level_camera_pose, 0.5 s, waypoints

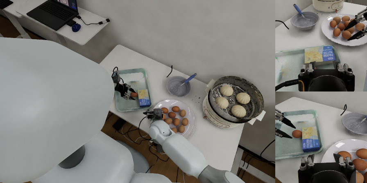R 105 979 423, 0 73 69, 100 0 0, 61. L -22 980 530, 67 74 -2, -2 0 -100, 55. Camera 1071, 0 87 50, 100 0 0
R526745356500573569600500500061 L494745382567574498498500400055

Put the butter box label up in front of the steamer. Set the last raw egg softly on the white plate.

R513744375490571570599500513061 L486749395565576498497500400057
